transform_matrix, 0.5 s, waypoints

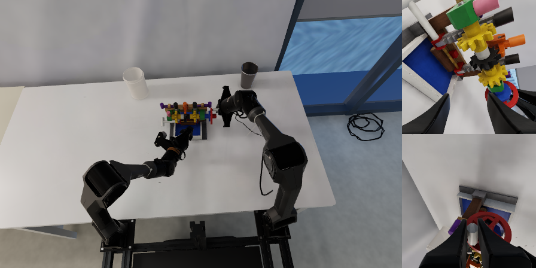R 445 -128 167, 42 32 -85, -90 5 -43, 13. L 366 14 120, 84 -38 -39, 20 -45 87, 50. Camera -124 -39 979, 49 0 -87, -5 -100 -3
right matrix: 0.095 -0.902 0.422 0.445 -0.946 0.051 0.321 -0.128 -0.311 -0.429 -0.848 0.167; gripper: 0.013
left matrix: 0.506 0.195 0.840 0.366 0.807 -0.453 -0.380 0.014 0.306 0.870 -0.387 0.120; gripper: 0.050

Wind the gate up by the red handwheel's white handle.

right matrix: 0.122 -0.863 0.491 0.438 -0.946 0.047 0.319 -0.126 -0.299 -0.503 -0.811 0.171; gripper: 0.011
left matrix: 0.505 0.198 0.840 0.366 0.807 -0.452 -0.379 0.014 0.305 0.870 -0.388 0.119
